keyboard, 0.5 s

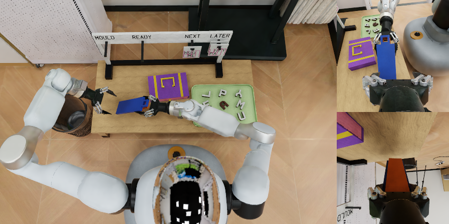R -174 1206 410, -95 26 17, -19 -6 -98, 78. L -285 1150 391, 63 77 -12, -19 1 -98, 97. Camera 1584, -1 96 29, 100 1 0

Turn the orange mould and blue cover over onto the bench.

R> a1 k36 e10 j6 x13 L> a2 r5 i1 q4 j12
